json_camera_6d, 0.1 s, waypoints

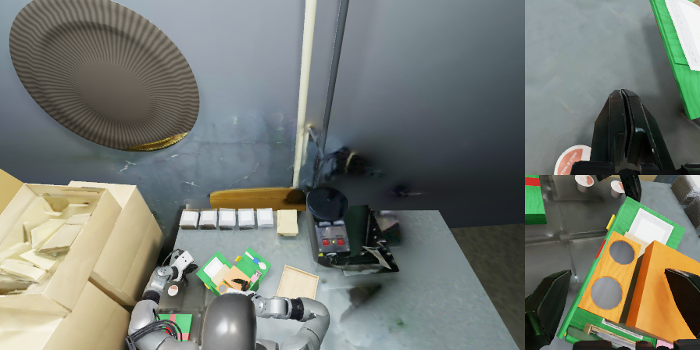R -118 436 894, -72 8 69, 29 -87 40, 81. L -284 390 1030, 54 11 83, 65 58 -50, 0. Camera 1071, 1 -66 -75
{"right": {"position": [-0.118, 0.436, 0.894], "rotation": [-0.629, -0.489, -0.605, 0.289, -0.869, 0.402], "gripper": 0.081}, "left": {"position": [-0.284, 0.390, 1.030], "rotation": [0.536, -0.808, -0.244, 0.646, 0.579, -0.498], "gripper": 0.000}}

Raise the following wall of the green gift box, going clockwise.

{"right": {"position": [-0.115, 0.428, 0.897], "rotation": [-0.632, -0.486, -0.604, 0.312, -0.873, 0.376], "gripper": 0.082}, "left": {"position": [-0.277, 0.402, 1.033], "rotation": [0.529, -0.812, -0.246, 0.651, 0.575, -0.496], "gripper": 0.000}}
